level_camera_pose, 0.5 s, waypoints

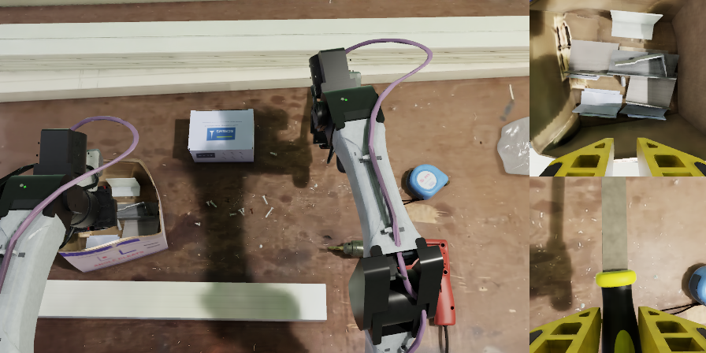R 144 839 409, 20 93 32, 98 -18 -9, 24. L -287 842 259, -4 98 21, 99 1 14, 15. Camera 995, 0 93 36, 100 0 0
R536710352520593532598482491024 L428711315496598521599501514015

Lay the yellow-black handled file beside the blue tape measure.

R561727358541590516571480432000
